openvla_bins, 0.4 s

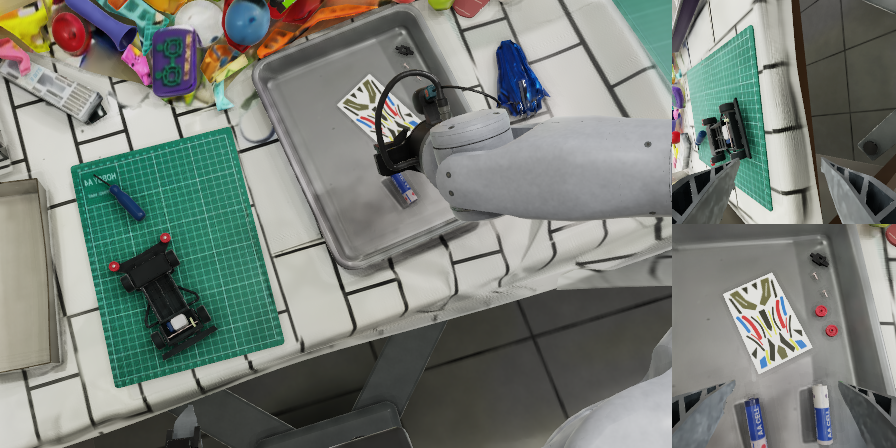R 103 -105 1089, -13 -19 97, 95 -31 7, 72. L -175 245 1033, -9 -56 82, 8 82 57, 58. Camera 1105, 0 -23 -97

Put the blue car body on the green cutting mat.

160 110 133 132 127 134 249 128 128 128 128 128 128 189
